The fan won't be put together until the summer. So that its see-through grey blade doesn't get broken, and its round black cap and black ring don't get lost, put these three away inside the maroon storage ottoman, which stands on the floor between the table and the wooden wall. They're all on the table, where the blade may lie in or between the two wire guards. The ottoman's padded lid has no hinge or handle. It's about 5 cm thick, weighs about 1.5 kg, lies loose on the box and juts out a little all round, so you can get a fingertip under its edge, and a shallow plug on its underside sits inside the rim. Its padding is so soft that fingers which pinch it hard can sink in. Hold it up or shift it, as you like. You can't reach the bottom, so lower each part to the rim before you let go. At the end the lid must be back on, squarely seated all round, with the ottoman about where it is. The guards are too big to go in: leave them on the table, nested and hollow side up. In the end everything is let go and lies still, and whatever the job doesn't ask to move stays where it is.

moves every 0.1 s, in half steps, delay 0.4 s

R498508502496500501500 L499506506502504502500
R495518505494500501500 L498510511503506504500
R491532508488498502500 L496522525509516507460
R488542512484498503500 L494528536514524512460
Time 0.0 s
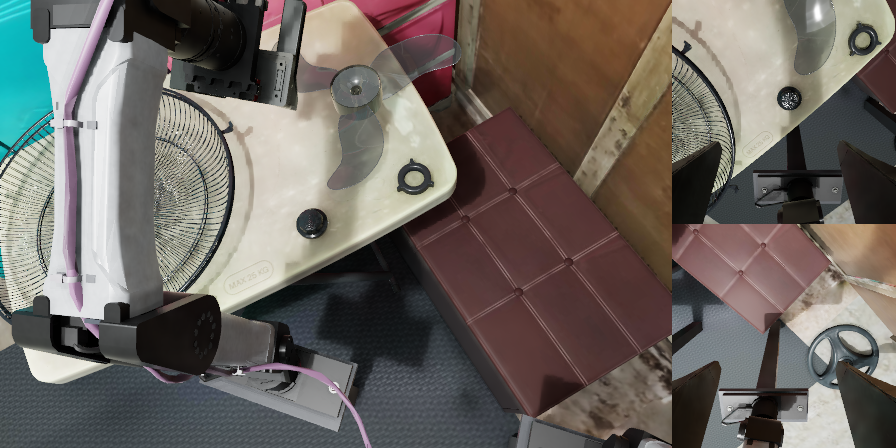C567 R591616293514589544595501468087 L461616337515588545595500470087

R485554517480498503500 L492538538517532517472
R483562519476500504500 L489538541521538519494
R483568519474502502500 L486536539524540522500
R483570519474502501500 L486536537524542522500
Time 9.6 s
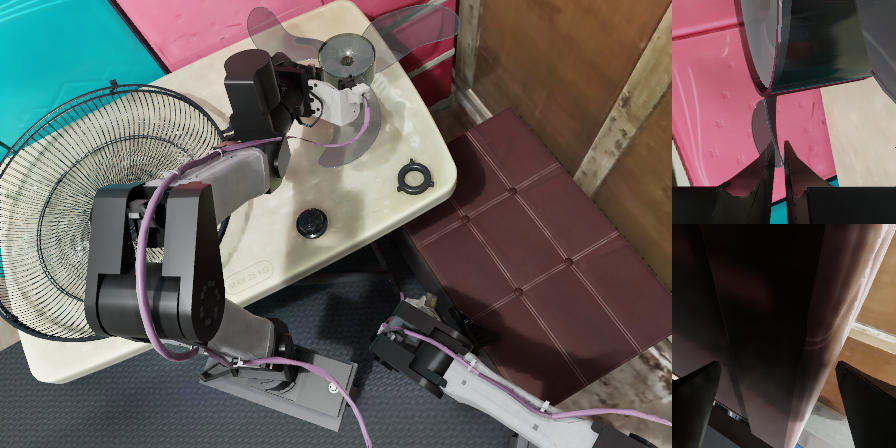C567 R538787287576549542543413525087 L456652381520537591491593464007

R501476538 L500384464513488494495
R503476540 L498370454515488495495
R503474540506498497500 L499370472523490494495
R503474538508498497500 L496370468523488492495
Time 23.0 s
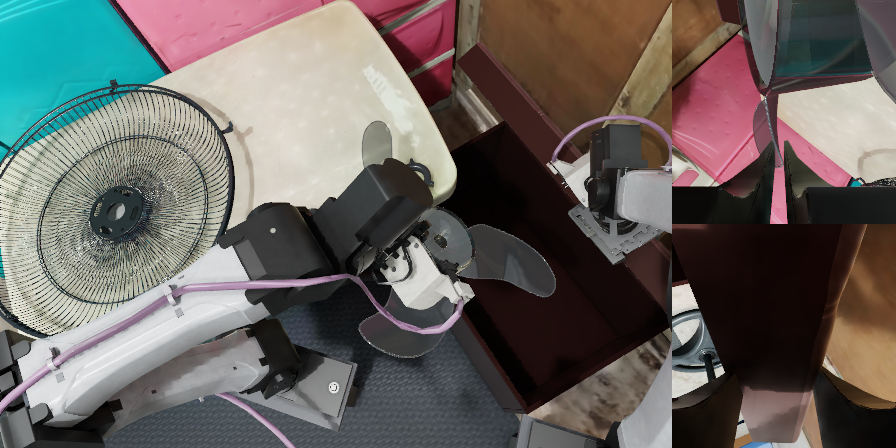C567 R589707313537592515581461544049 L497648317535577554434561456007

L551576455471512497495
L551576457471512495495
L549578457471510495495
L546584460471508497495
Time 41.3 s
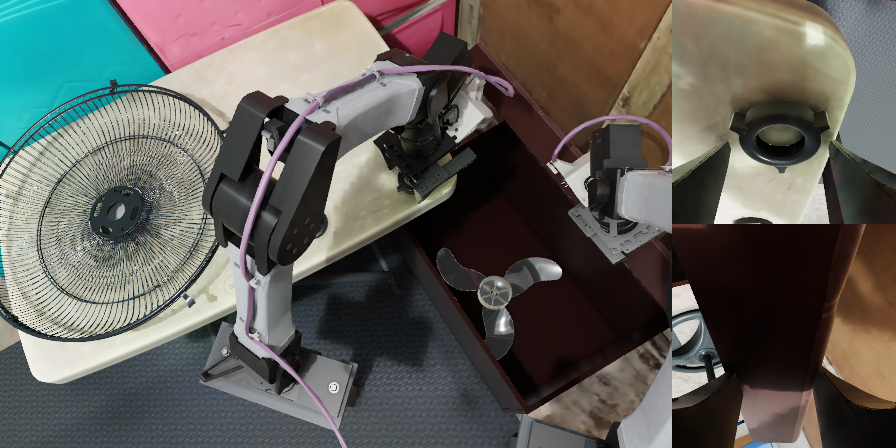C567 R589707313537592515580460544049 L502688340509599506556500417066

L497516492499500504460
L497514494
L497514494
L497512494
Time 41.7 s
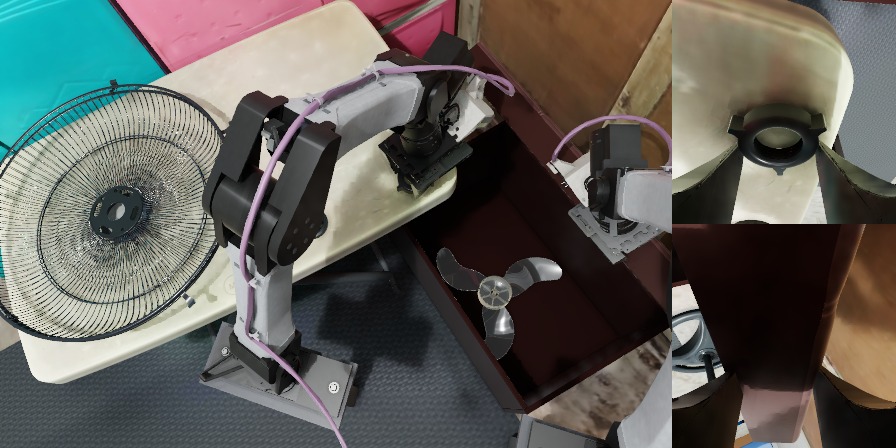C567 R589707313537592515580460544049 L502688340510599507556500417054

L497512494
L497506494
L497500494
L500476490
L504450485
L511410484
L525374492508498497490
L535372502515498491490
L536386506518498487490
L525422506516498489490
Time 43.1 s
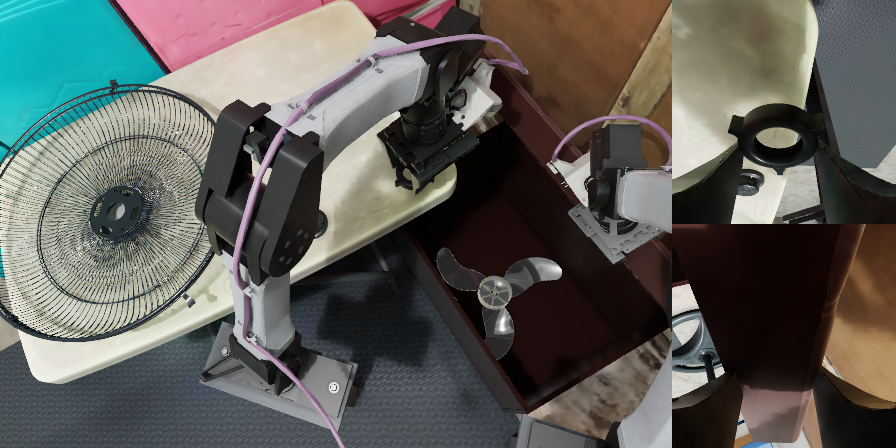C567 R589707313537592515580460544049 L502673336506600502555498417054

L515462504511498494490
L513462504509500494490
L513462504509500494490
L513462504511500494490
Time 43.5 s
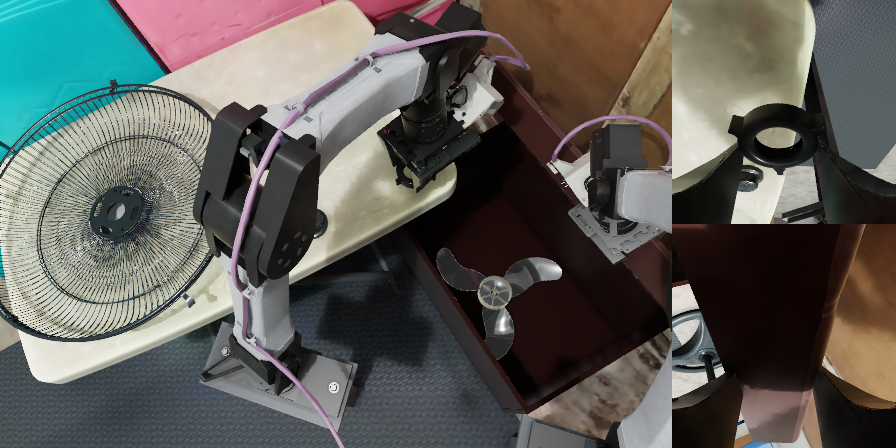C567 R589707313537592515580460544049 L503672335506600502556498417054

L515462505511500494490
L513462504509498494490
L513462504509498494490
L515462504511500494490
L515462505511500494490
L513462504511500494490
L513462504509500494490
L513462504509500494490
L513462504511500494490
L515462505511498494490
L513462504509498494490
L513462502509500494490
L515462504511500494490
L515462505511500494490
L513462504509500494490
L513462504509500494490
L515466491510502496490
L516470477508504497490
L513480449504508499490
L505492424498508502490
L504494428498508502490
L503500433500506502490
L500506431500506500490
L496506432498506500490
L495512434498506500490
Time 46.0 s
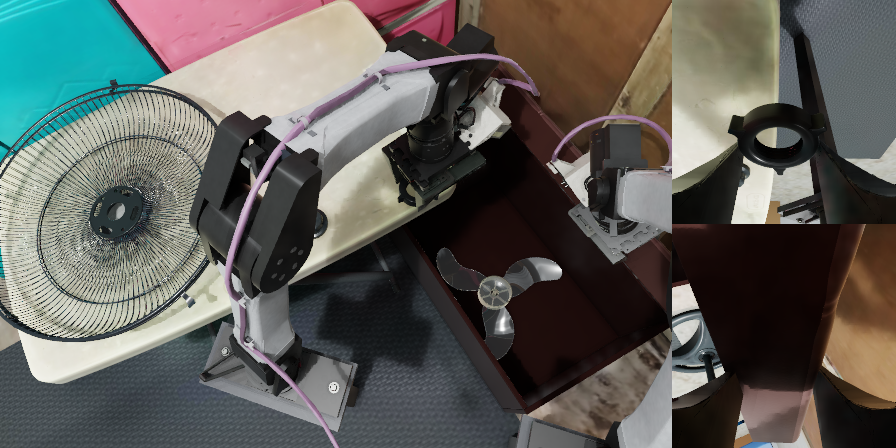C567 R589707313537592515580460544049 L503675325502600497550496414054

L497520434498504500490
L494522432496504501490
L494528432496504503490
L497532436496506501490
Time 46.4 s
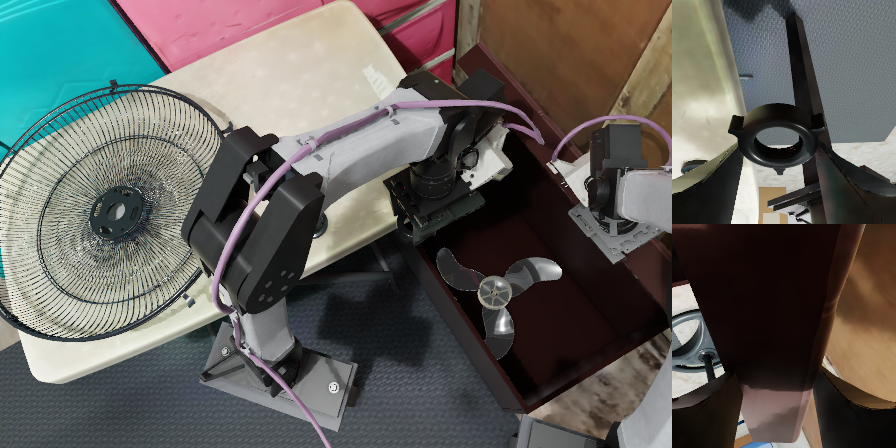C567 R589707313537592515580460544049 L501680314498600493546495411054

L498530440498506500490
L502536443498508502490
L507546446499510504490
L508548452499510506490
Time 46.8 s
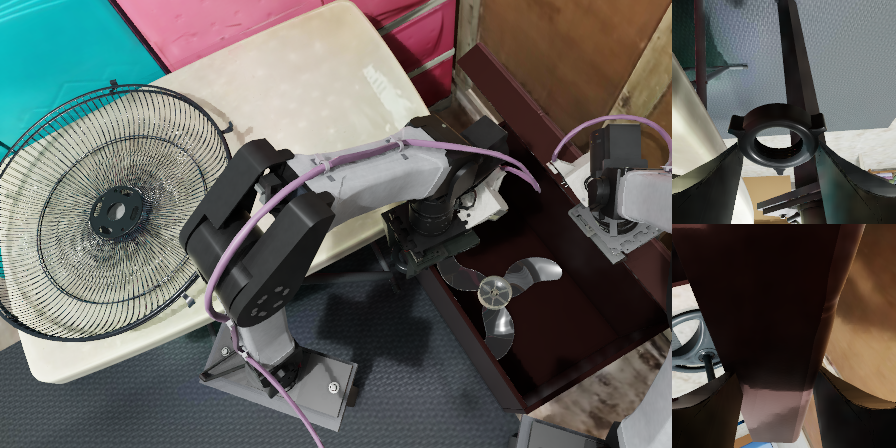C567 R589707313537592515580460544049 L498688303493599489542493410054

L509562456500510510490
L513568459502512512490
L519566466504512511490
L522564474506512511490
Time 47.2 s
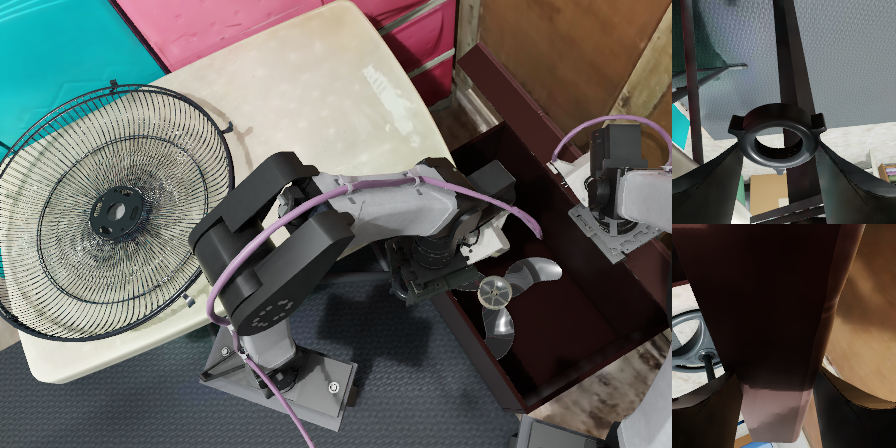C567 R589707313537592515580460544049 L498696295490599489536493407054

L531566482510512508490
L538562487511512504490
L554558495512510498490
L563558499511510494490
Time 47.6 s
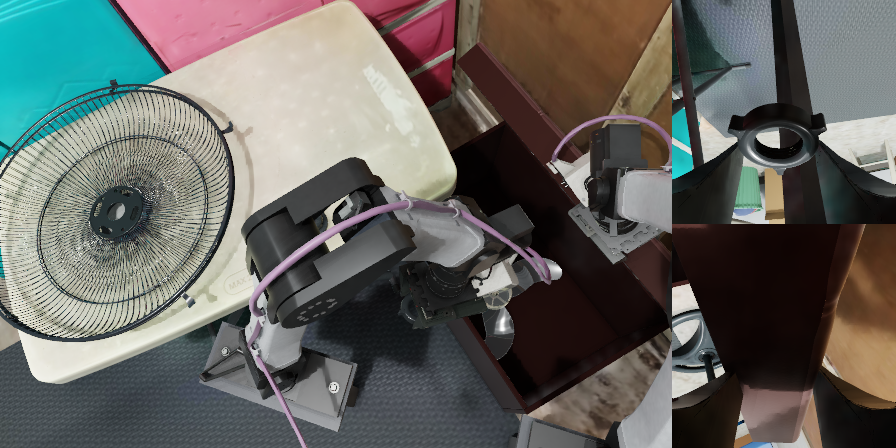C567 R589707313537592515580460544049 L501708289484598489528493404054

L567558499511508494490
L564560497511508494490
L569560498513506492490
L569558498512506490490
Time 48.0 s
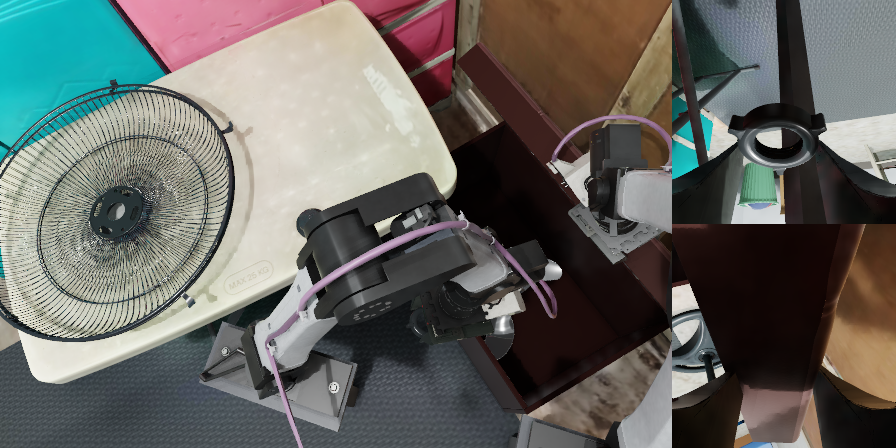C567 R589707313537592515580460544049 L506720287482598492521496402054

L571558498510504488490
L571558498510502486490
L571558498510502486490
L571556498508502486490
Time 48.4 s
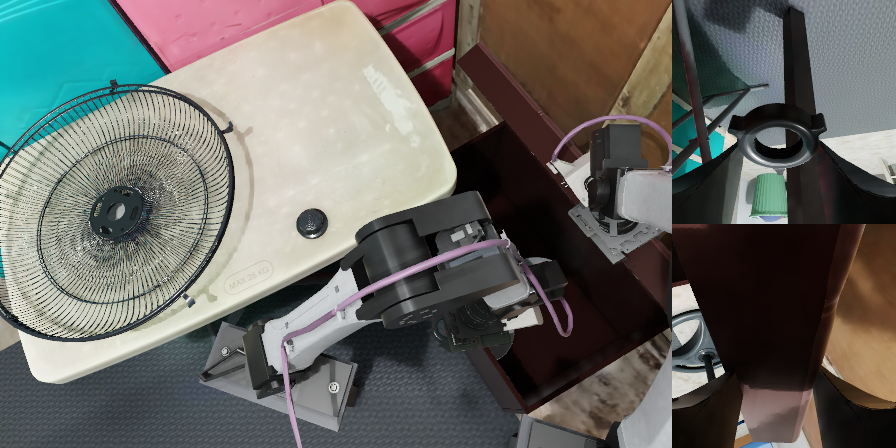C567 R589707313537592515580460544049 L514731286484599497516499401054

L573558498507500484490
L575554499507500483490
L575554497507500483490
L577554497507500481490
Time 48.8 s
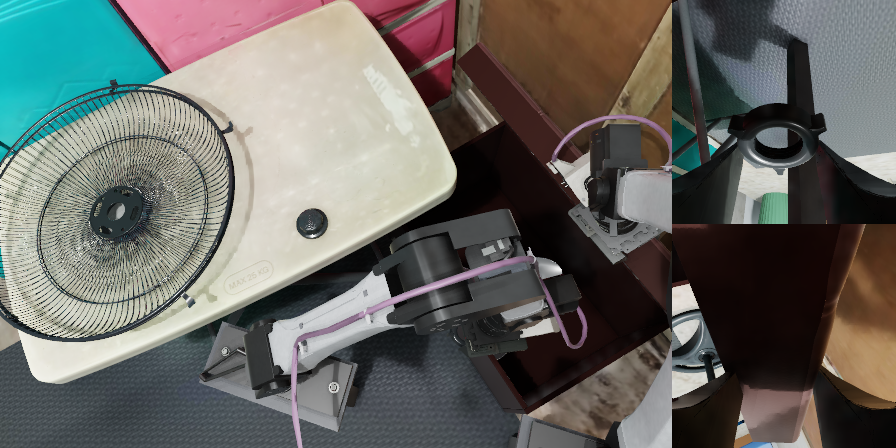C567 R589707313537592515580460544049 L523742286491600500513501401054

L574552495505498481490
L574550495505498481490
L579552497504498479490
L581550496504498479490
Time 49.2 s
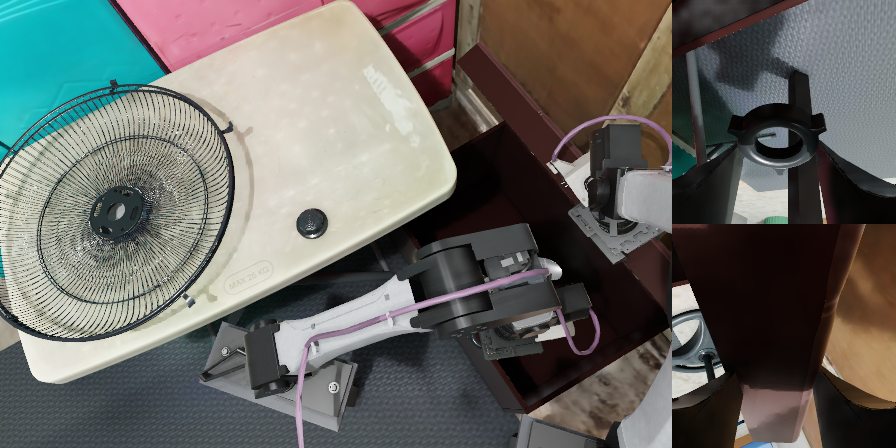C567 R589707313537592515580460544049 L533753286500600502513502401054

L581550496504498477490
L583548496504496475490
L584548494502496475490
L586548493501496473490
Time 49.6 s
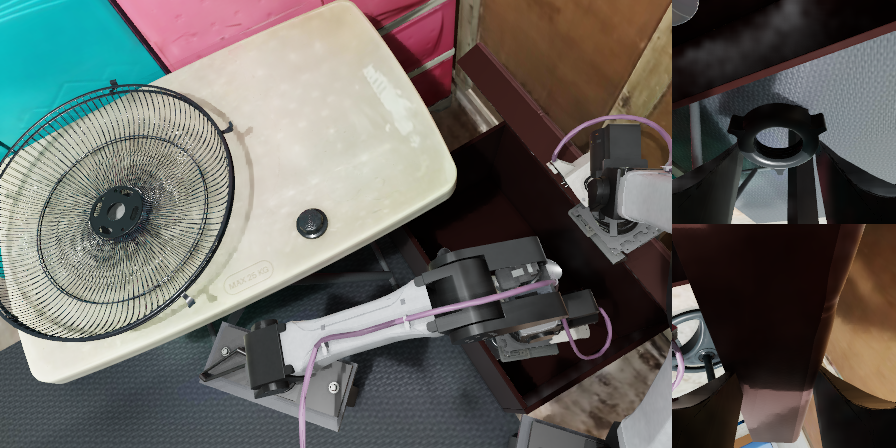C567 R589707313537592515580460544049 L543763287510599504513503401054

L588546493501498471490
L588544493501498471490
L588542491501498469490
L590542491500498467490
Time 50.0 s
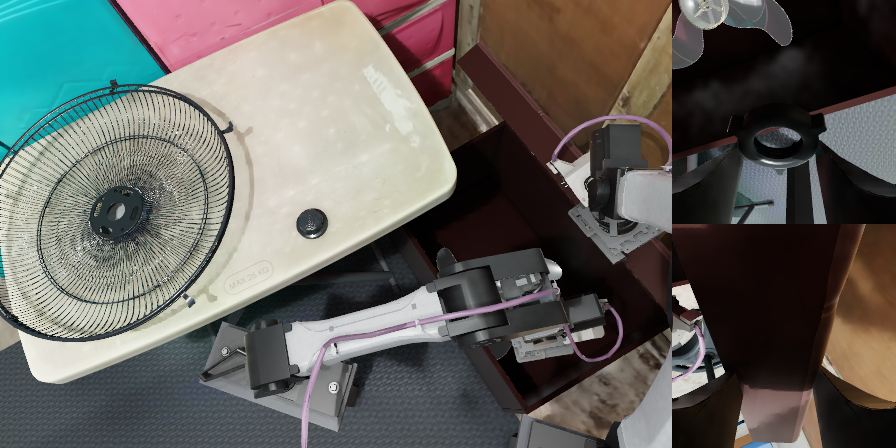C567 R589707313537592515580460544049 L554772288524597507515503401054

L581536488499498472490
L565546487498498478490
L556554486499498482490
L540550485498500486490
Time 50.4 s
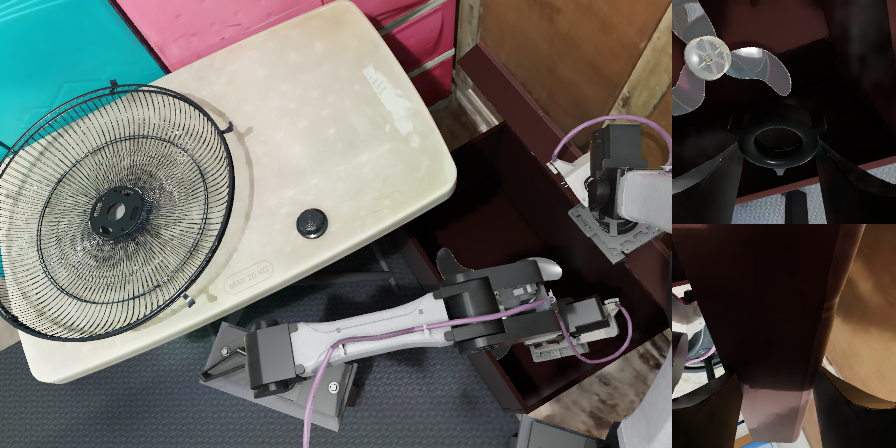C567 R589707313537592515580460544049 L565780290537592509516503401054

L526542483497500492490
L522520484497500494525
L524502486497500494525
L526486485499500494521
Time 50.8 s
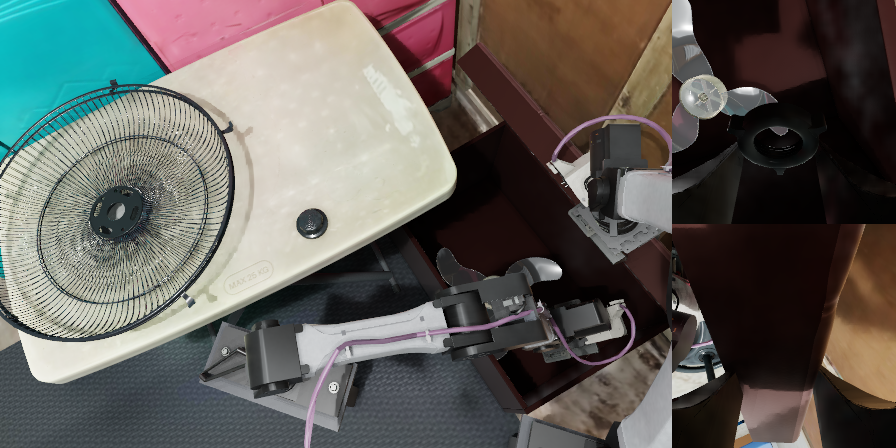C567 R589707313537592515580460544049 L573791290547587510517502402054

L524478486
L515452483
L508424478
L521378478499500494500
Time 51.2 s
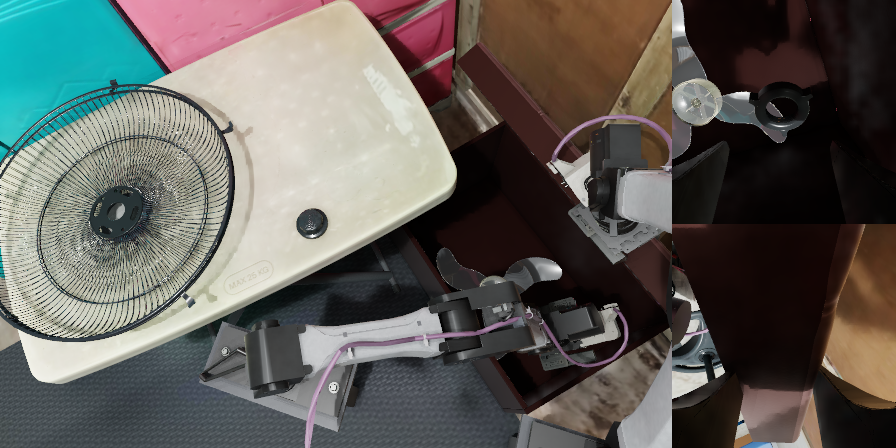C567 R589707313537592515580460544049 L573795290548587510517502402077

L550338483500500486500
L571358490501500480500
L570384492501498482500
L542416487500498488500
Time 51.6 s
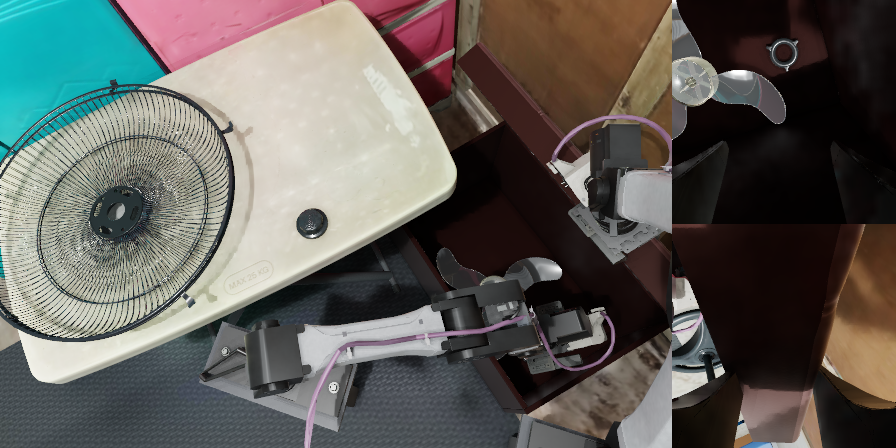C567 R589707313537592515580460544049 L563794288541591508517501401077

L522444484499500494500
L532452488501500492500
L545452492500500488500
L552450493502500487500
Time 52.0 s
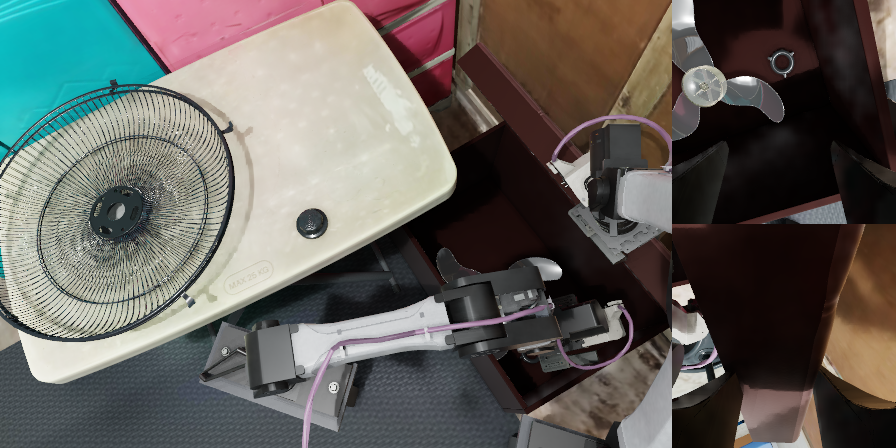C567 R589707313537592515580460544049 L568778288546588509517501401077

L552450493502500487500
L552450493502500487500
L552450493502500487500
L552450493502500487500
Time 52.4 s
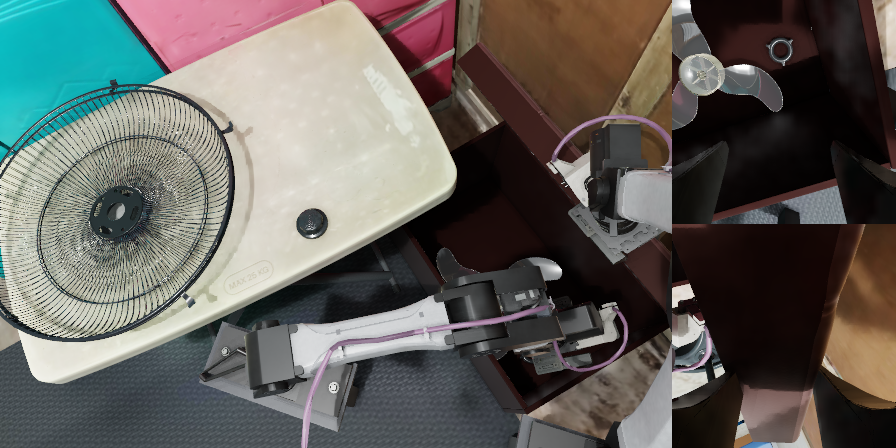C567 R589707313537592515580460544049 L565778287544589509517501401077

L552450495502500487500
L546454496500498488500
L528470499501498492500
L513486502
L506494501
L506492501
L506492501
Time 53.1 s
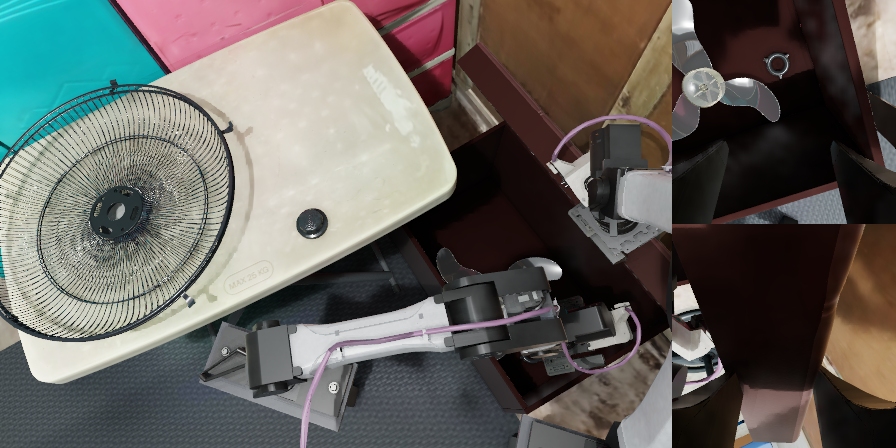C567 R589707313537592515580460544049 L571773286549587509516501401077

L506492501
L506492501
L508492501
L508492501
L508492501
L508492501
L508492501
L508494501
L506494499
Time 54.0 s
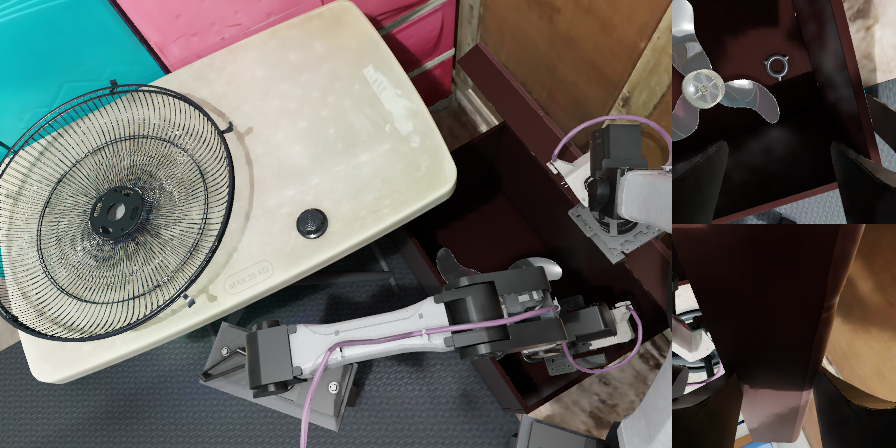C567 R589707313537592515580460544049 L571773286548587509517500401077

L504498499
hold
hold
hold
L491494497499500504500
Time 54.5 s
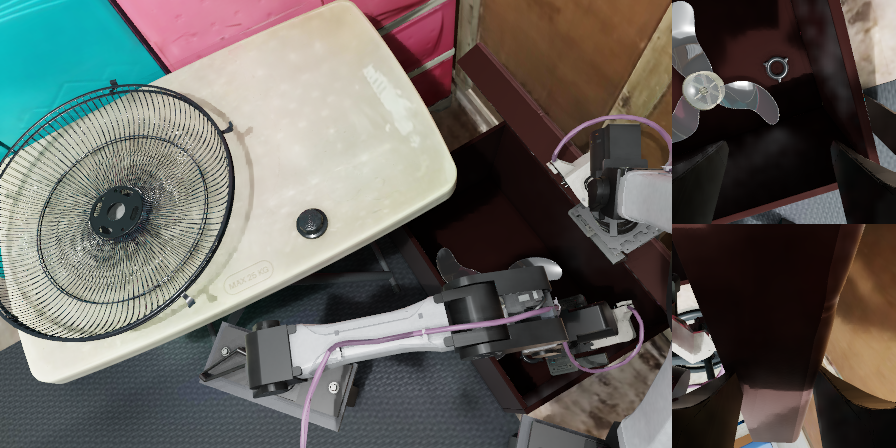C567 R589707313537592515580460544049 L571772286549587509517500401077

L481488495497498507500
L458474491496498515510
L435466487494496523510
L445474487495496519506
L443474488495496517500
L431472488496494521500
L418470486494494525500
L412458487494492525500
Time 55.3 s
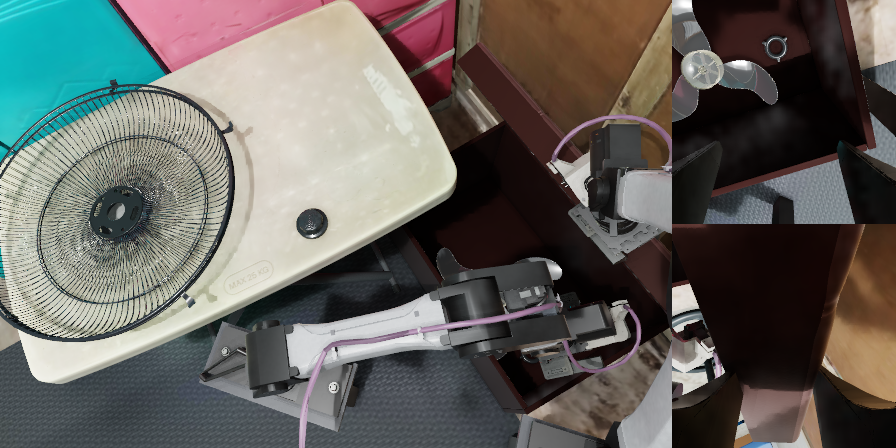C567 R589707313537592515580460544049 L564767284541591507519500402087

L402448487495490527500
L394440488495488527500
L397438491494486525500
L398434495494486523500
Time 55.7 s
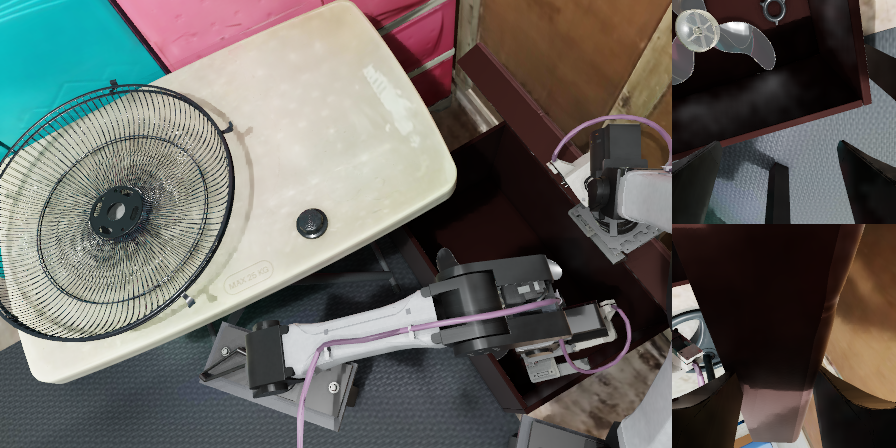C567 R589707313537592515580460544049 L553760282530595506521499402087

L398430499496484523500
L401422501494484521500
L406418508493482519500
L415412513493482516500
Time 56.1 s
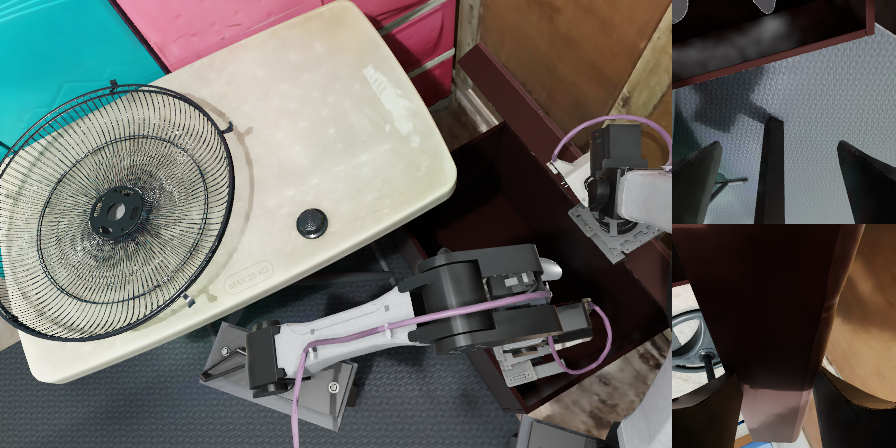C567 R589707313537592515580460544049 L538750280518598504526499403087

L421410514492482514500
L429408514492484510500
L436406515491484508500
L438406519489482504500
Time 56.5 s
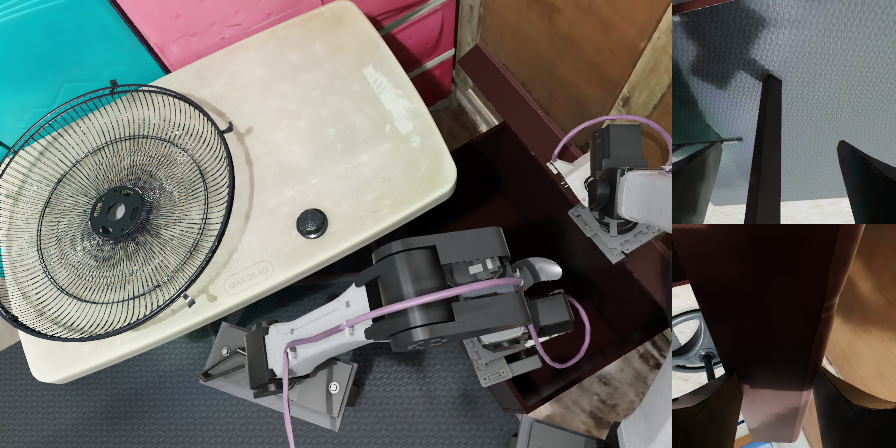C567 R589707313537592515580460544049 L522733279507600502533500406087

L441408522488482502500
L440408529490478500500
L440406531490476500500
L437408537492472499500
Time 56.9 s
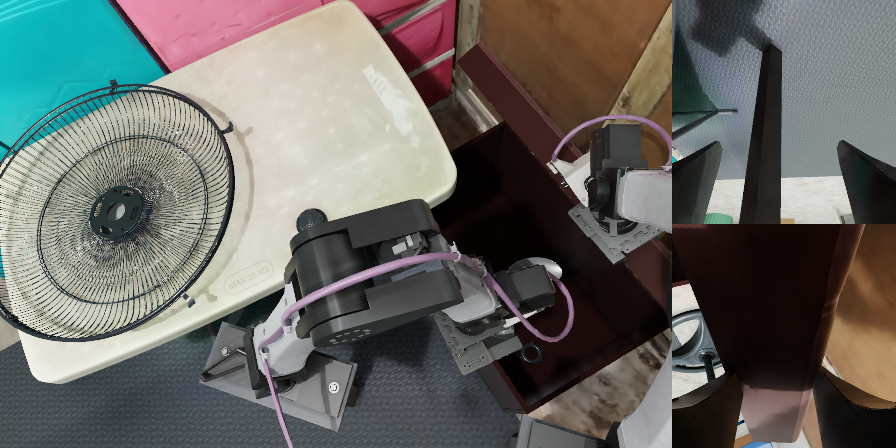C567 R589707313537592515580460544049 L512715282503600500542499409087

L438410543491470497500
L440418549495466497500
L444420554497464496500
L449424560501462496500
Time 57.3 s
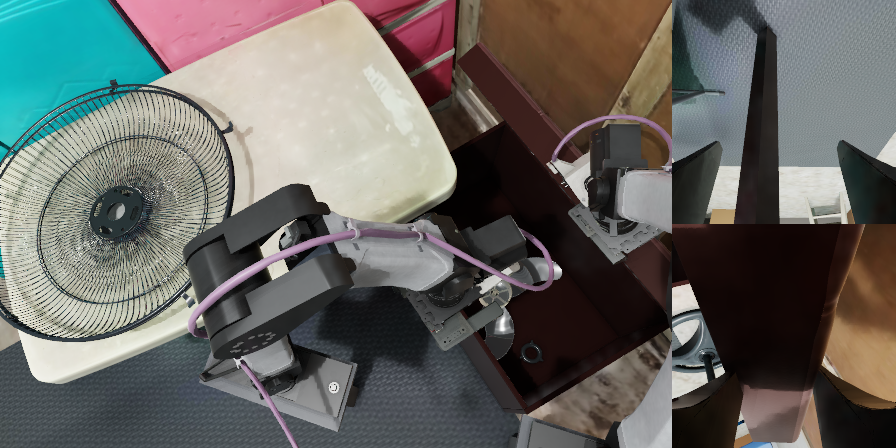C567 R589707313537592515580460544049 L502696288505600498556496417087

L450428563503460495500
L446434562504460497500
L442440561504460499500
L439448557506464501500
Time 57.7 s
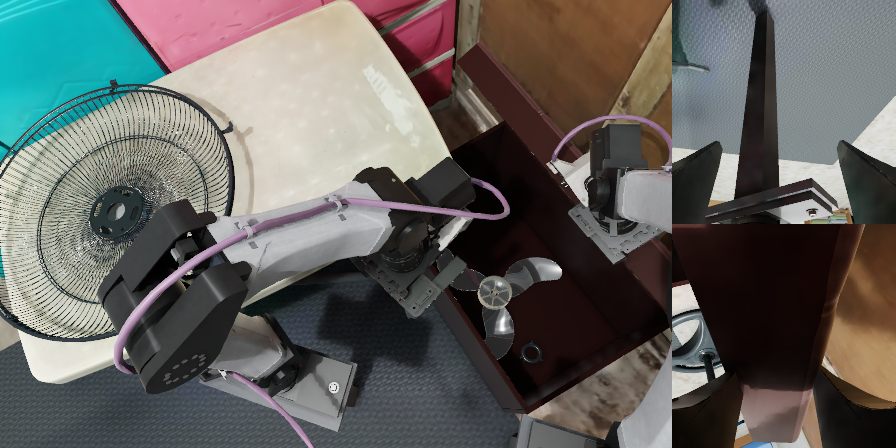C567 R589707313537592515580460544049 L490683296506600499573495432087

L438452553507464503500
L452466539505476503500
L448470541505476505500
L438472541505472505500
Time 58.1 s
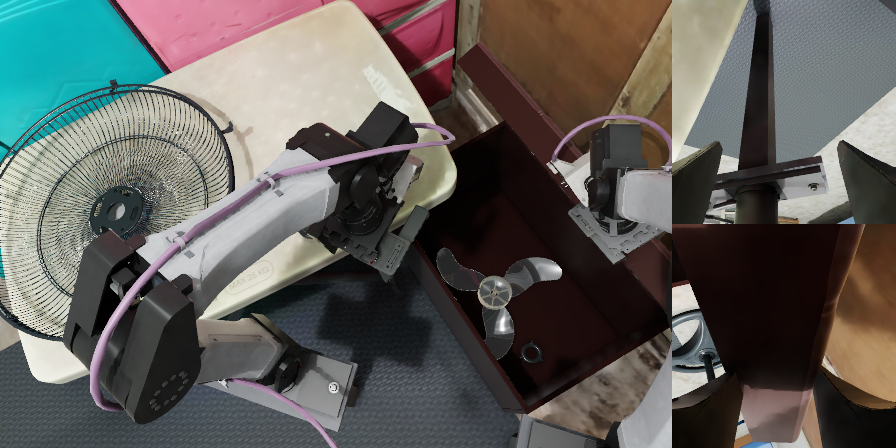C567 R589707313537592515580460544049 L482673304507600503587495450087

L449478535505478505500
L456494536503484506500
L459508535501490506500
L461512533499490504500
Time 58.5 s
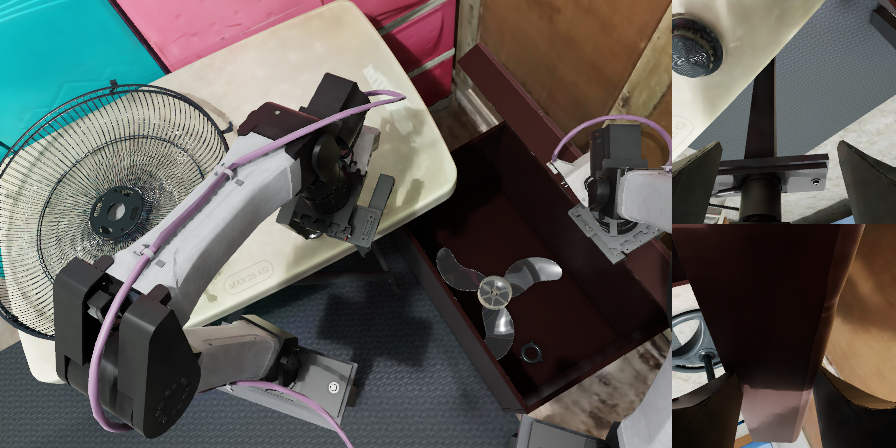C567 R589707313537592515580460544049 L472668311506600508595497469087

L471522531497496505500
L478530524495500505500
L481534520492502503500
L481534509490502504500
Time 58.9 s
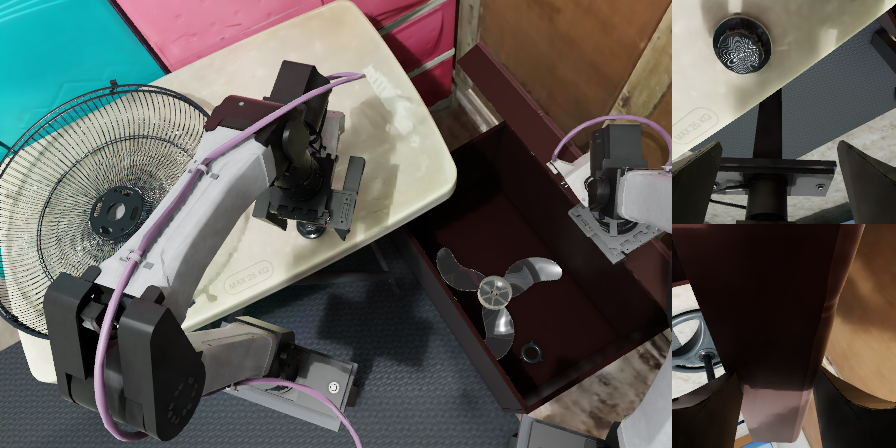C567 R589707313537592515580460544049 L465667315504599513598499479087

L482536503487502504500
L486534498487502504500
L486534500487502504500
L486536500489502504500
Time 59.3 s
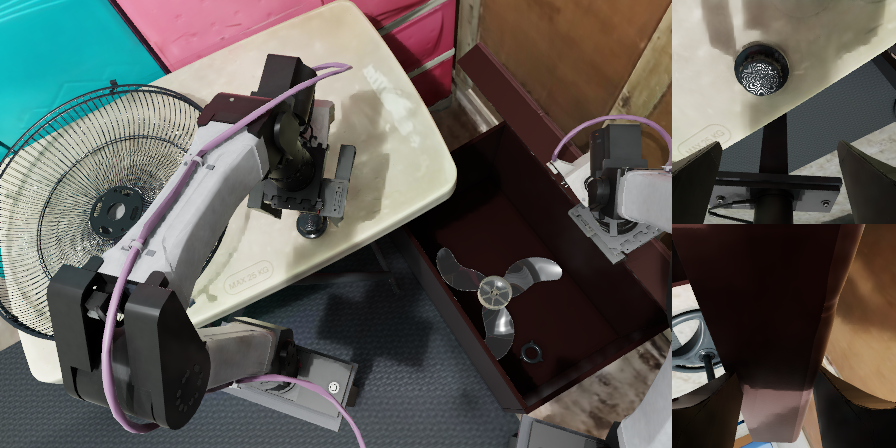C567 R589707313537592515580460544049 L464668320504599516598499480087

L486536500489502504500
L487532496487502504500
L487526494487500504500
L489524494489500504500
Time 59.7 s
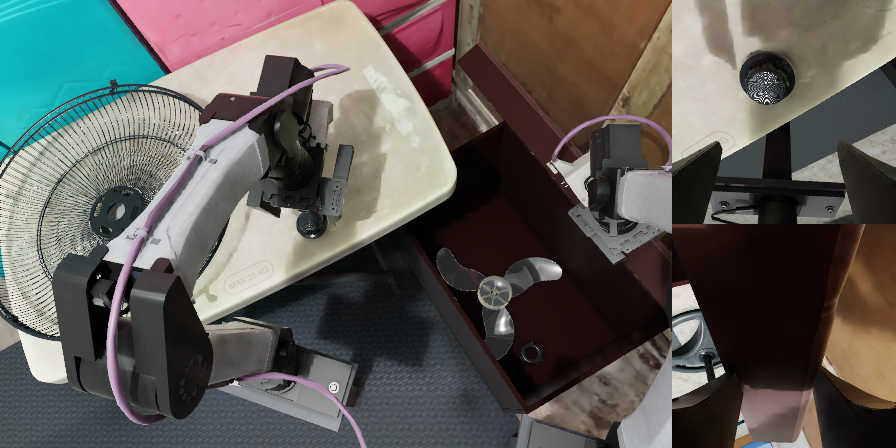C567 R589707313537592515580460544049 L463671321504599516598500479087

L489522494489500504500
L489522494489500504500
L489522494489500504500
L489522494489500504500
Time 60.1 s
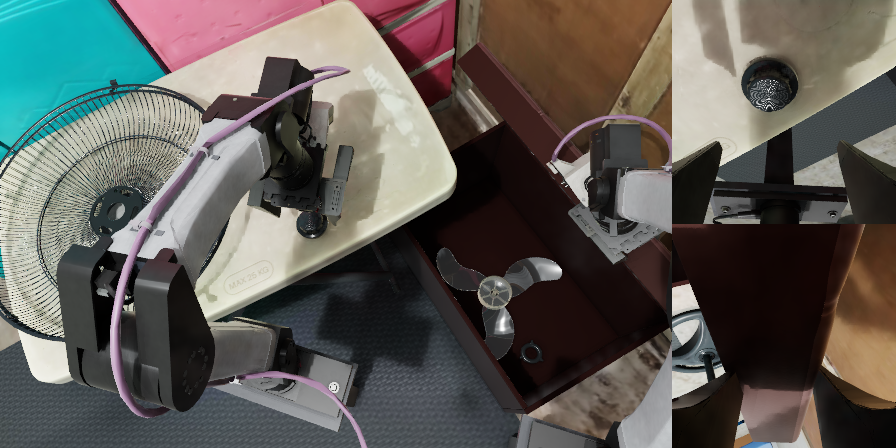C567 R589707313537592515580460544049 L463672322503599515598500479087

L489522494489500504500
L491518493490502502500
L495510495494502501500
L498504498
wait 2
